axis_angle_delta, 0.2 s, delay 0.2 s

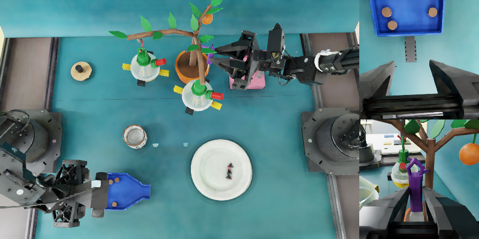R 207 -86 178, 20 98 2, 98 -20 0, 17. L -145 254 90, -1 -17 -99, -100 3 0, 47. Camera -138 11 796, 26 0 -97, -1 -100 0

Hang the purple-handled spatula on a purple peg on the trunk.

right position: 1.0 1.1 -1.1; rotation: -0.40 0.84 -0.36 0.7; gripper: 0.0
left position: 0.0 0.0 0.0; rotation: 0.99 -0.11 -0.04 0.1; gripper: 4.6
